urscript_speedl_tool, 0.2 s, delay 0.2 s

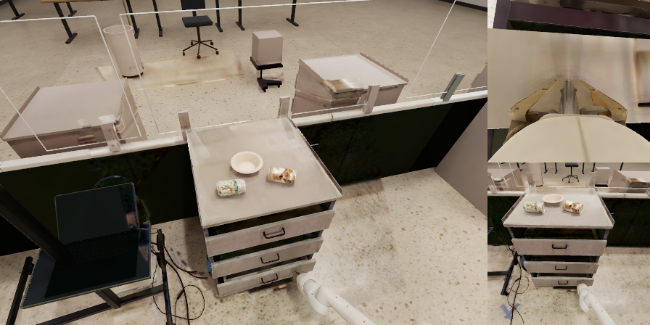R 289 1415 572, -32 62 72, -92 -1 -40, 0. Camera 1550, 0 69 72, 100 0 0

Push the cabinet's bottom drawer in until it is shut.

speedl(in_tool([-0.012, -0.003, 0.015, 0.00, 0.00, 0.00]), a=5)
rq_move(255)
